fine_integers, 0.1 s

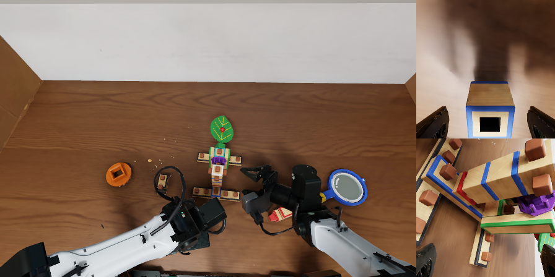R 280 -88 94, 47 76 -44, 56 13 82, 79. L 119 73 44, 0 1 -100, 20 -98 -1, 59. Camera 54 4 754, 49 3 -87, 3 -100 -2
27989,-8827,9364,12211,23056,16216,7902,11941,7250,4424,-31195,-3217,-17,5919

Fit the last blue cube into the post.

27987,-8829,9363,12211,23054,16216,8018,11963,7327,3525,-31190,-3215,-12,5888
